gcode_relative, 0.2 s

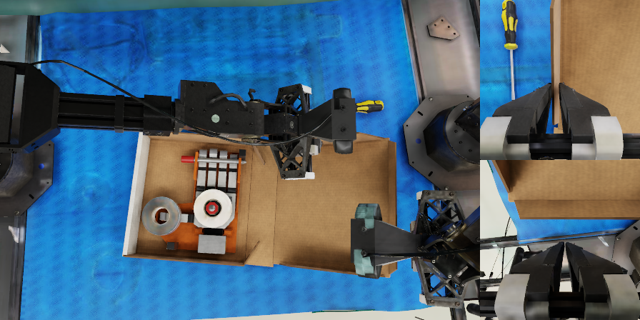R -200 -294 173, -2 -21 -98, 99 -12 1, 0. L -3 -155 119, 6 -60 -80, -99 4 -10, 2. Camera -170 -7 771, 20 -1 -98, -6 -100 0

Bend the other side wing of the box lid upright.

T1 G91 G1 X-1.3 Y4.6 Z-18.4 A0.7 B0.0 C-0.3 S0.0
T2 G91 G1 X0.0 Y0.0 Z0.0 A0.0 B0.0 C0.0 S0.0
